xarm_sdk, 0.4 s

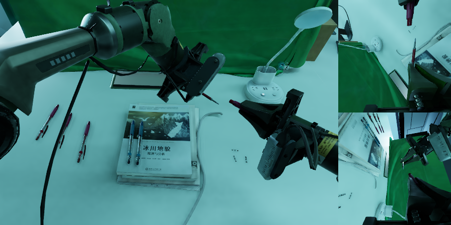R 307 -116 214, 73 66 -15, 19 1 98, 10. L 389 -16 195, 29 -49 -82, -58 59 -56, 8. Camera 5 53 518, 68 -2 -73, 2 -100 4
right.set_servo_cartesian([307.4, -115.6, 214.0, 98.7, -6.6, 131.1])
right.set_gripper_position(86)
left.set_servo_cartesian([389.1, -16.4, 194.9, -145.9, -6.8, -140.1])
left.set_gripper_position(69)

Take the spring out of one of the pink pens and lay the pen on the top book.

right.set_servo_cartesian([309.1, -103.5, 215.0, 98.7, -6.0, 132.5])
right.set_gripper_position(0)
left.set_servo_cartesian([385.7, -17.1, 215.3, -145.1, -8.5, -139.7])
left.set_gripper_position(0)
